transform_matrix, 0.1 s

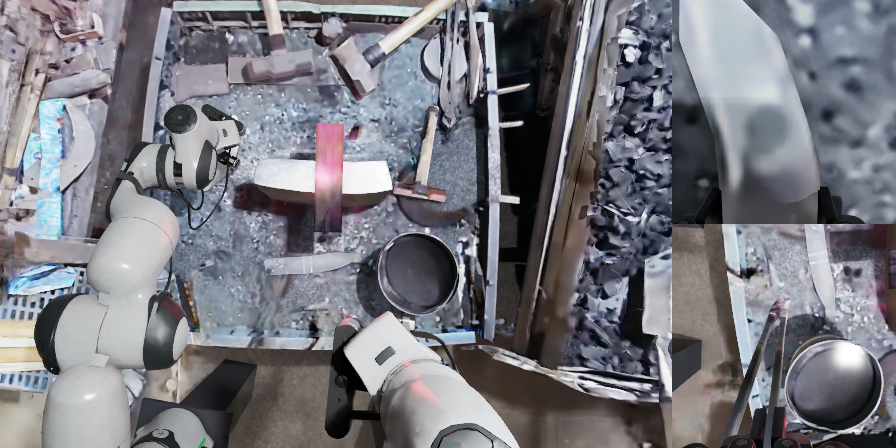R 380 -115 562, 0 1 -100, 100 7 0, 8. L 725 367 11, 0 3 -100, -33 -95 -2, 58. Camera 506 -10 1160, 8 1 -100, 17 -99 0
right matrix: -0.069 0.998 0.003 0.380 0.998 0.069 0.009 -0.115 0.009 0.003 -1.000 0.562; gripper: 0.008
left matrix: 0.945 -0.326 -0.004 0.725 -0.326 -0.945 0.027 0.367 -0.013 -0.024 -1.000 0.011; gripper: 0.058

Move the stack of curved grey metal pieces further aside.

right matrix: -0.068 0.998 0.001 0.382 0.998 0.068 0.008 -0.116 0.008 0.001 -1.000 0.561; gripper: 0.000
left matrix: 0.945 -0.327 -0.004 0.725 -0.327 -0.945 0.028 0.367 -0.013 -0.025 -1.000 0.011; gripper: 0.024
